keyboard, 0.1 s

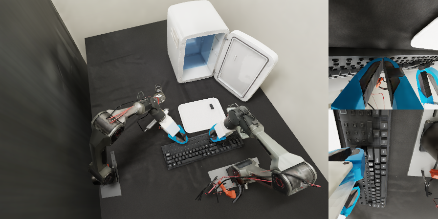R 247 902 328, -2 100 4, 28 5 -96, 13. L 95 924 310, 57 73 -38, 72 -22 65, 0. Camera 955, -1 88 48, 100 2 0

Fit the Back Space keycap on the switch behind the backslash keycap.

R> x5
